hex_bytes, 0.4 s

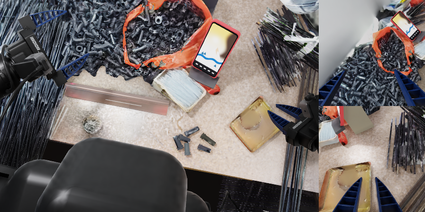R 317 1001 145, -55 65 53, 79 20 58, 28. L -198 808 291, 78 24 58, 39 52 -76, 102. Camera 1032, 0 99 16, 100 0 0

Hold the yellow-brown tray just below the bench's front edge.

7B881583D800800800BD9800800800800800800000
